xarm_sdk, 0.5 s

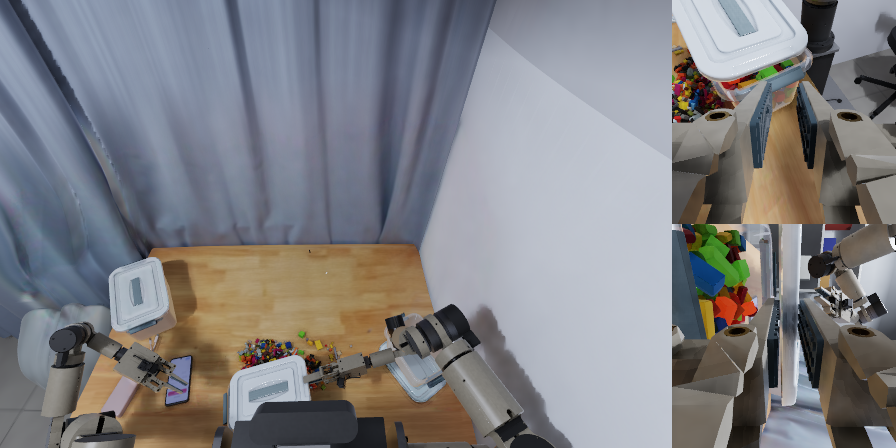R 279 24 199, -19 96 -18, -4 17 98, 11. L 258 402 231, -30 -79 -54, -94 35 0, 15. Camera -84 -34 1258, 70 -3 -71, -3 -100 2
right.set_servo_cartesian([278.6, 23.7, 199.1, 100.3, 0.2, -168.7])
right.set_gripper_position(123)
left.set_servo_cartesian([257.8, 402.2, 230.9, -179.5, -57.5, -111.1])
left.set_gripper_position(174)

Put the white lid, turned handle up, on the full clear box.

right.set_servo_cartesian([277.8, 27.0, 187.4, 99.9, 0.1, -168.2])
right.set_gripper_position(0)
left.set_servo_cartesian([257.8, 402.1, 231.0, -179.4, -57.5, -111.2])
left.set_gripper_position(179)
